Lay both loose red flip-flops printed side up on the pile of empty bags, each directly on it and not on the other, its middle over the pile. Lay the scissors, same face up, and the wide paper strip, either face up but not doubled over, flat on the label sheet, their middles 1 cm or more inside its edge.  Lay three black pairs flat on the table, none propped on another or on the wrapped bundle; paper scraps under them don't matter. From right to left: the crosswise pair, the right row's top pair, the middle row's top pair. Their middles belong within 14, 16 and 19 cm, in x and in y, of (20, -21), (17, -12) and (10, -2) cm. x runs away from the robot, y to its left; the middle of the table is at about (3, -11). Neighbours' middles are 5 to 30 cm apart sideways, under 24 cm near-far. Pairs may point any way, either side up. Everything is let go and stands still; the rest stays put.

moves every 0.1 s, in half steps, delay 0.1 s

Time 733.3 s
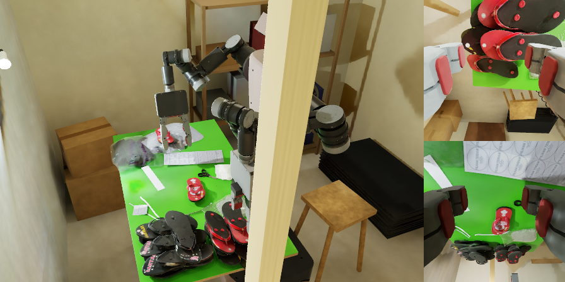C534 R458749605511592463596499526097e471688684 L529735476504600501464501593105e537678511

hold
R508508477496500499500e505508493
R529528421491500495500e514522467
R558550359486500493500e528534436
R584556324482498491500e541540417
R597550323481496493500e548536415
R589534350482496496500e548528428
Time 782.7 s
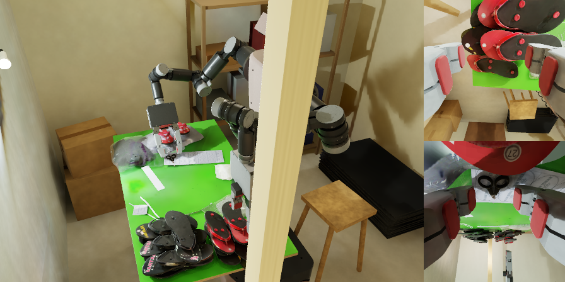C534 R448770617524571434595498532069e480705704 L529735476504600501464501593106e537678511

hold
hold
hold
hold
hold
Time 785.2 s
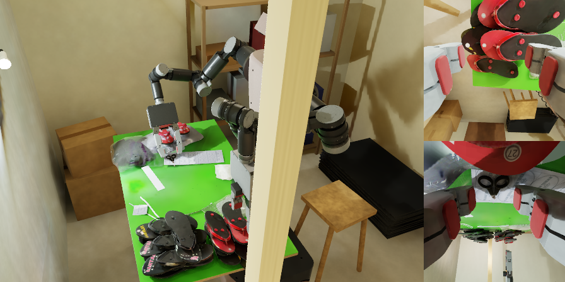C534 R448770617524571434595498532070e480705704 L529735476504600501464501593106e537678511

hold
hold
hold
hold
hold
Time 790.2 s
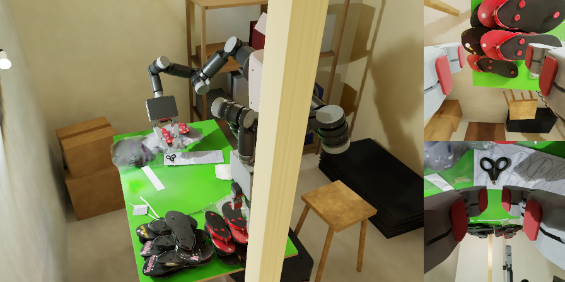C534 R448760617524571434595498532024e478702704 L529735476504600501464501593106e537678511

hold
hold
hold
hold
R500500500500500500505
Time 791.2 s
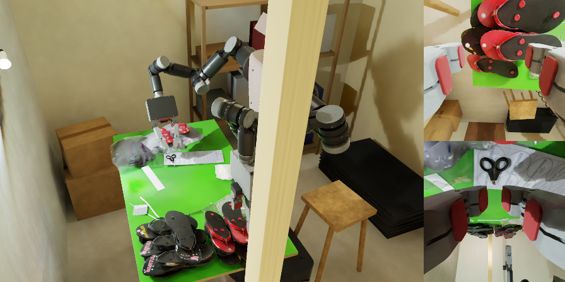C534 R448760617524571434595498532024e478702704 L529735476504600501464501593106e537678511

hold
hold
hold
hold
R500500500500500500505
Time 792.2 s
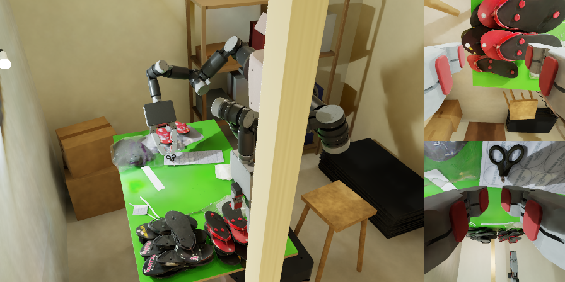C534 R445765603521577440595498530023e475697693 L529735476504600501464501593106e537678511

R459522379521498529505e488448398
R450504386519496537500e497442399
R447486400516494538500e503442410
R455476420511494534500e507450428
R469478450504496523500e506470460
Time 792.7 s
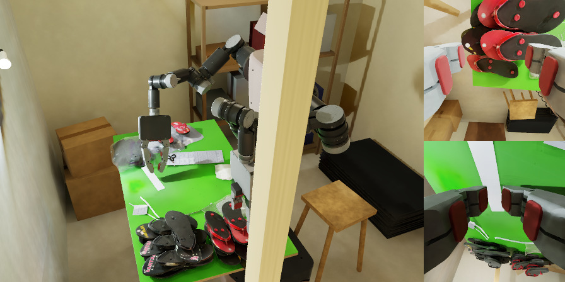C534 R431765575496588453592522533029e474686672 L529735476504600501464501593106e537678511

R490490481501498509500e503488486
hold
hold
hold
hold
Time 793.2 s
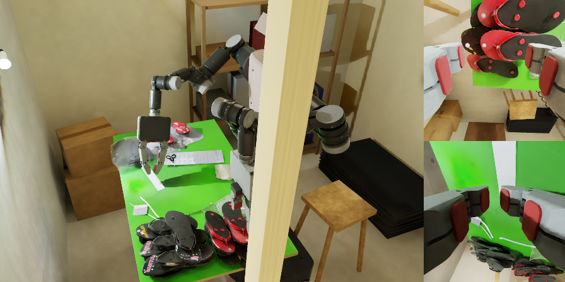C534 R430764573493588453591525534026e474683668 L529735476504600501464501593106e537678511

hold
hold
hold
R500500500500500500505
hold
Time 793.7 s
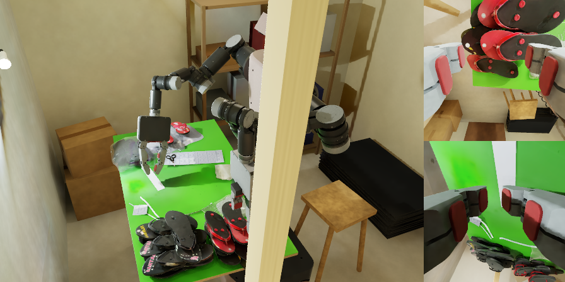C534 R430764573493588453591525534027e474683668 L529735476504600501464501593106e537678511

hold
R500500500500500500505
hold
hold
hold
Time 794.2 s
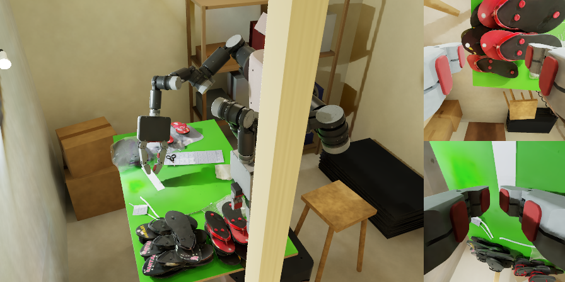C534 R430764573493588453591525534029e474683668 L529735476504600501464501593106e537678511

hold
hold
hold
hold
hold
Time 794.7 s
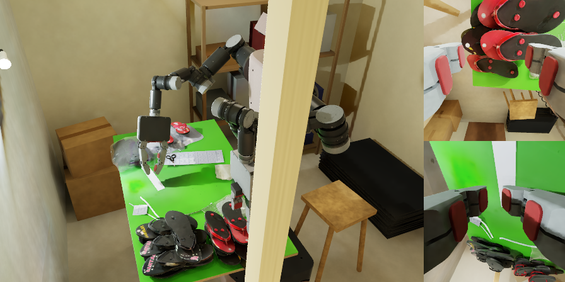C534 R430764573493588453591525534028e474683668 L529735476504600501464501593106e537678511

hold
hold
hold
hold
hold
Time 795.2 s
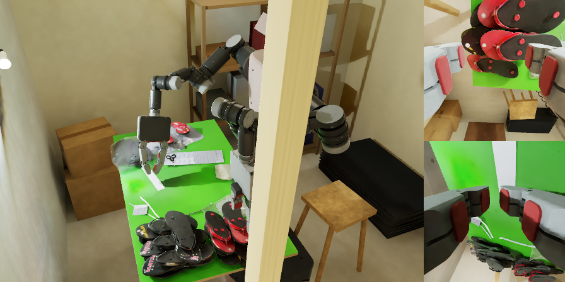C534 R430764573493588453591525534028e474683668 L529735476504600501464501593106e537678511

hold
hold
hold
R500500500500500500505
R499512497
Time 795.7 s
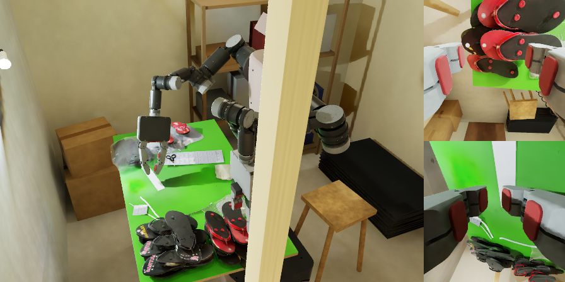C534 R430764573493588453591525534028e474683668 L529735476504600501464501593106e537678511

R498524495503502499500
R497528497
R499516496
R501518498
R499524496
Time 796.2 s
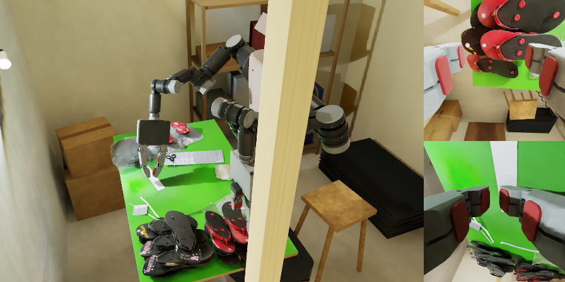C534 R429770572493589454591524533030e475683666 L529735476504600501464501593106e537678511

R499522497
R501514498
R500508500
R500504500500500500490
R500502500500500500492
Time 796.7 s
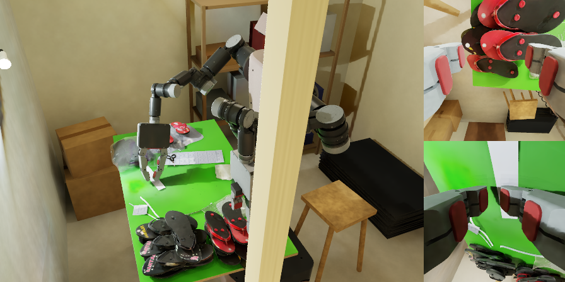C534 R429773572493589454591524533013e476684665 L529735476504600501464501593106e537678511

R500500500500500500507
hold
hold
hold
hold
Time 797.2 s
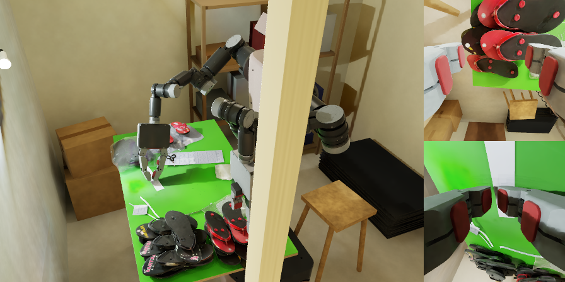C534 R429773572493589454591524533018e476684665 L529735476504600501464501593106e537678511

hold
hold
hold
hold
hold
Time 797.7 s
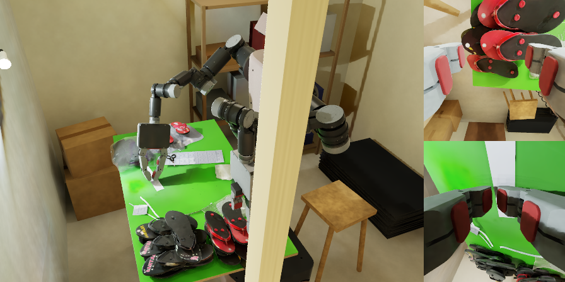C534 R429773572493589454591524533016e476684665 L529735476504600501464501593106e537678511

hold
hold
hold
hold
hold
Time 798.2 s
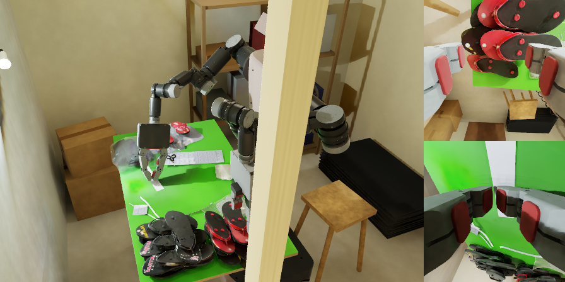C534 R429773572493589454591524533019e476684665 L529735476504600501464501593106e537678511

hold
hold
hold
hold
hold
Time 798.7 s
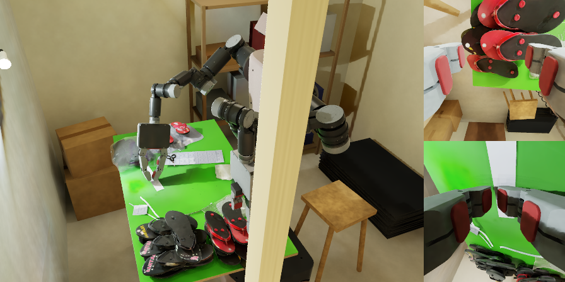C534 R429773572493589454591524533019e476684665 L529735476504600501464501593106e537678511

hold
hold
hold
hold
hold
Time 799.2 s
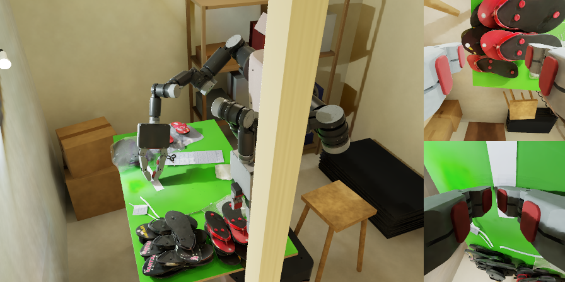C534 R429773572493589454591524533017e476684665 L529735476504600501464501593106e537678511

hold
hold
hold
hold
hold
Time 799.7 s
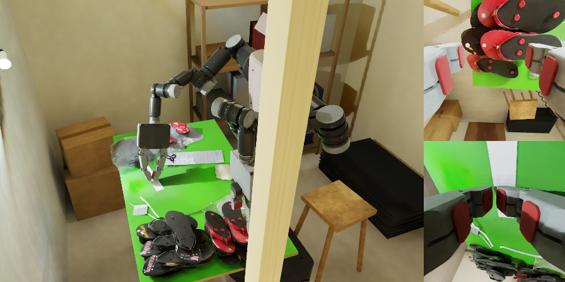C534 R429773572493589454591524533017e476684665 L529735476504600501464501593106e537678511

hold
hold
hold
hold
hold
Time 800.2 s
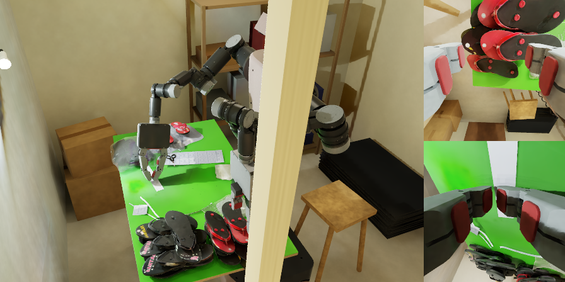C534 R429773572493589454591524533019e476684665 L529735476504600501464501593106e537678511

hold
hold
hold
hold
hold
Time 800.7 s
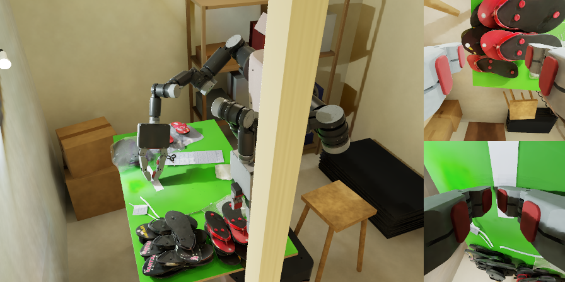C534 R429773572493589454591524533018e476684665 L529735476504600501464501593106e537678511

R500504500
R500506500
R502504501500500500493
R500500500500500500492
hold
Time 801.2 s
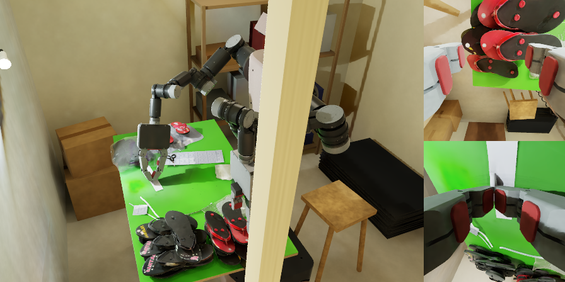C534 R429774572493589454591524533010e476684665 L529735476504600501464501593106e537678511

hold
hold
hold
hold
hold
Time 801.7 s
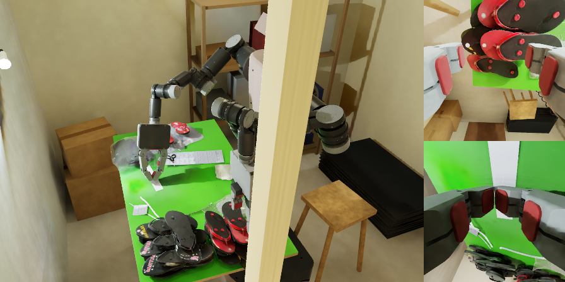C534 R429774572493589454591524533010e476684665 L529735476504600501464501593106e537678511

R500488500
R500476500
R500470500
R500476500
R498476499
R498472499
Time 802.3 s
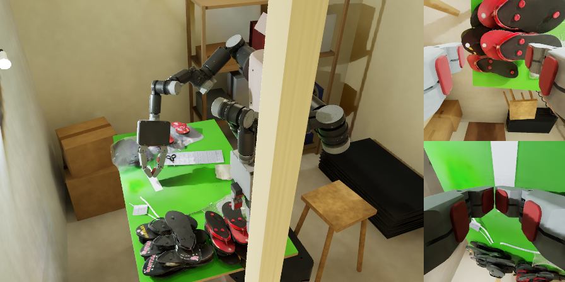C534 R429768572493589455591524534010e475682665 L529735476504600501464501593106e537678511

R498470499
R500476500
R500476500
R500474500
R498470499
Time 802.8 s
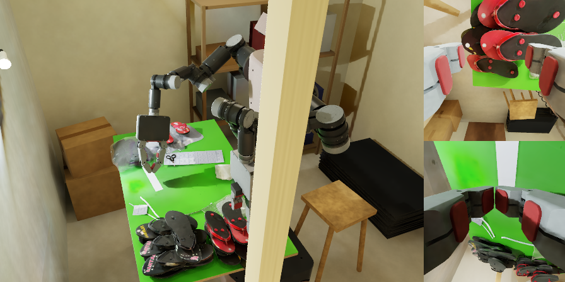C534 R429761572493589455591524533010e475679665 L529735476504600501464501593106e537678511

R498474499
R498474499
R500472500
R501472498
R499476497
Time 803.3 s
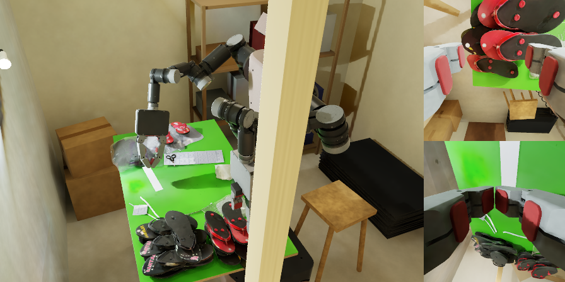C534 R429754572493589455591524533010e474675665 L529735476504600501464501593106e537678511

R498486499
hold
hold
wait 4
R500510500498502499520
R499520502496502499520
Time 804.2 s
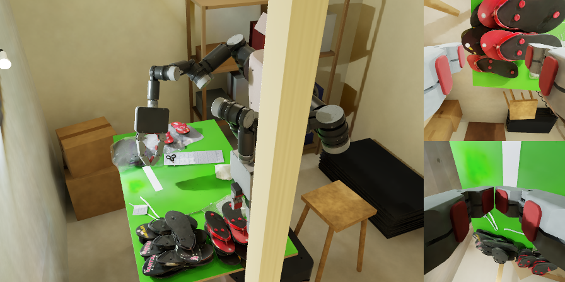C534 R429753572493588454591524533022e474675665 L529735476504600501464501593106e537678511

R501524503497502497506
R499518502497502497500
R499516502
R499518504498502499505
R499514502496502499500
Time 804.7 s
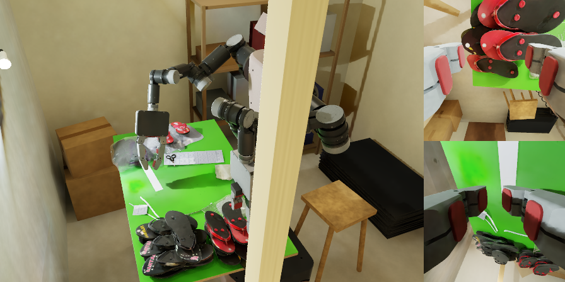C534 R429758572494587452592523531029e473679667 L529735476504600501464501593106e537678511

R499514502
R499512502499502497500
R499510502
R499508502
R500508500498500499500
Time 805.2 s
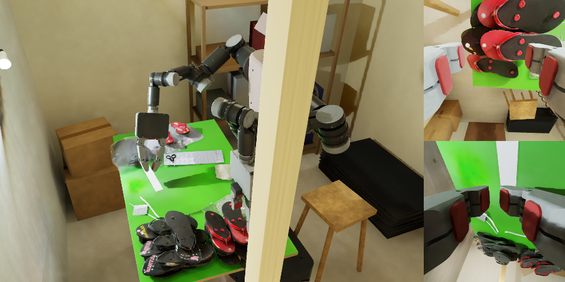C534 R429760572494587450593523529030e473682669 L529735476504600501464501593106e537678511

R500508500
R499508502498502499500
R500506500
R499506502
R499506502
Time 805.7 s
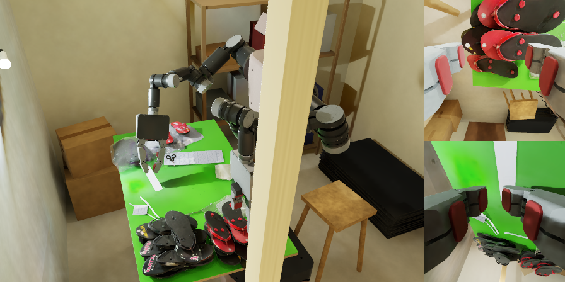C534 R429762573495586449593522528024e474684670 L529735476504600501464501593106e537678511

R499506502499500497500
R500504500
R500504500
R500504500
R500504500498502499500
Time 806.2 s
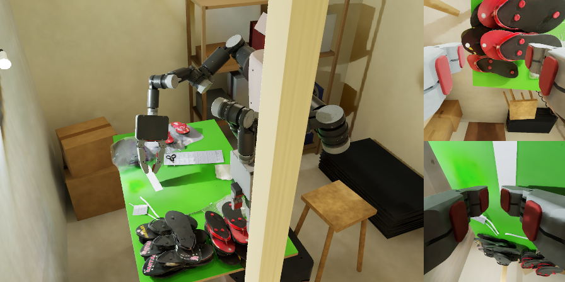C534 R429763573495586449594522527030e474684670 L529735476504600501464501593106e537678511

R500506500
R499506502
R499504502500500500505
R500504500
hold
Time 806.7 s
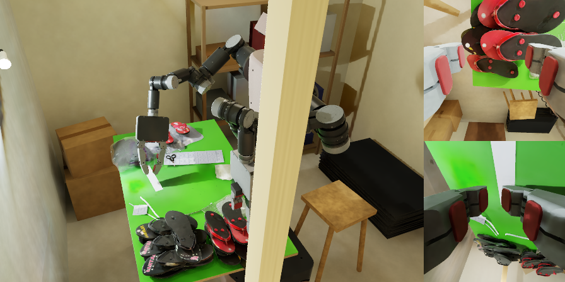C534 R429765573495585448594521527023e474685671 L529735476504600501464501593106e537678511

R500502500500500500505
hold
hold
hold
hold
